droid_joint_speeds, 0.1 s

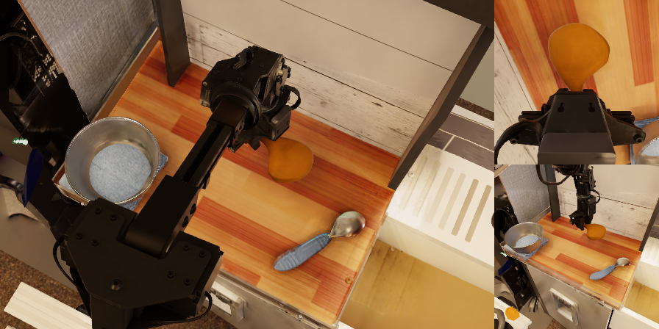R joints 4 23 3 -1 64 112, 366 30 65, 0 0 -100, -96 29 0, 20. Camera 74 -102 767, 33 17 -93, 45 -89 0

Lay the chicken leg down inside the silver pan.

[0.00, 0.00, 0.01, 0.00, -0.01, 0.00, 1.00]
